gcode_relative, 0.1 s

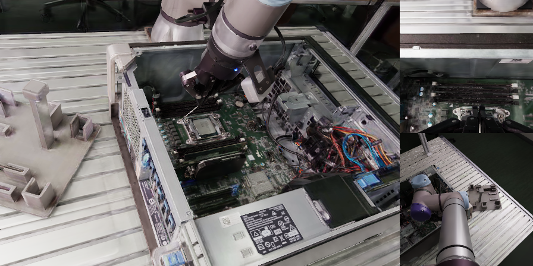R 304 -64 85, -26 0 -97, -1 100 0, 0. Camera 696 -316 491, -55 39 -74, 36 91 21

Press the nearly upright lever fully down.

G91 G1 X-0.7 Y0.7 Z0.0 A0.0 B0.0 C0.0 S0.0
